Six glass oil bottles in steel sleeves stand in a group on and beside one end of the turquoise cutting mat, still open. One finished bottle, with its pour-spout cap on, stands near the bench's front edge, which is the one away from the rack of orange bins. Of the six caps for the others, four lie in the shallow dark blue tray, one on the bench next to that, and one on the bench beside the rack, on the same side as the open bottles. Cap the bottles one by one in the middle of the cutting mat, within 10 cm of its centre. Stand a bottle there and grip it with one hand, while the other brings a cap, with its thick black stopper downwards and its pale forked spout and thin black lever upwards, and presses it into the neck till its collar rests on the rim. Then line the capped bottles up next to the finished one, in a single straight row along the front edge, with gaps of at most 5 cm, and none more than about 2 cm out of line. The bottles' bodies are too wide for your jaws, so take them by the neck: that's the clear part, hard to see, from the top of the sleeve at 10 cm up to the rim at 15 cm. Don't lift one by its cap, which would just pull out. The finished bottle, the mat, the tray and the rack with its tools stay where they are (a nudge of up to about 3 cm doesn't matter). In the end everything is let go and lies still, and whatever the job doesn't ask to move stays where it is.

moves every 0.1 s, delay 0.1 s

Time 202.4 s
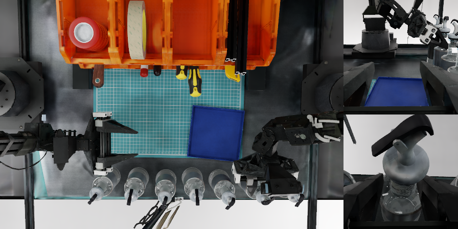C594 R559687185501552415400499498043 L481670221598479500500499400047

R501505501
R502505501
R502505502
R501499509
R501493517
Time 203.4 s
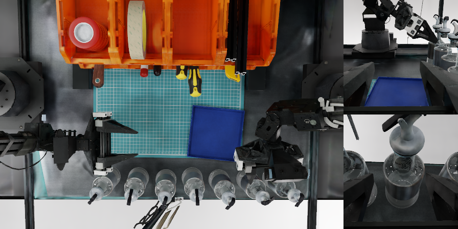C594 R559680196502553415400499497055 L481670221598479500500499400047

R499485515
R500497504
R499498502
R498498502
R498498502
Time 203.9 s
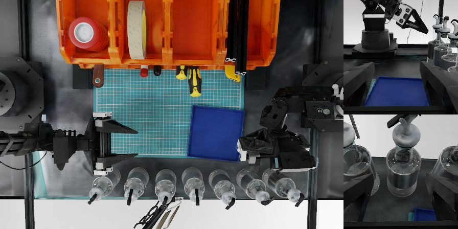C594 R559675202502553416400499497055 L481670221598479500500499400047

R498498501
hold
hold
hold
hold
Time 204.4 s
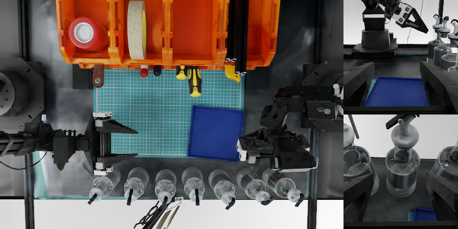C594 R559674202502553416400499497055 L481670221598479500500499400047

hold
hold
hold
hold
hold
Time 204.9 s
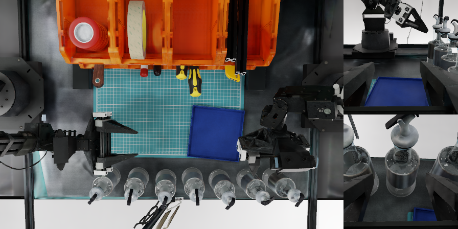C594 R559674202501553416400499497055 L481670221598479500500499400047

hold
hold
hold
hold
hold
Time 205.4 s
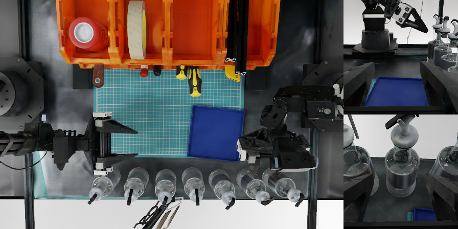C594 R559674202501553416400499498055 L481670221598479500500499400047

done
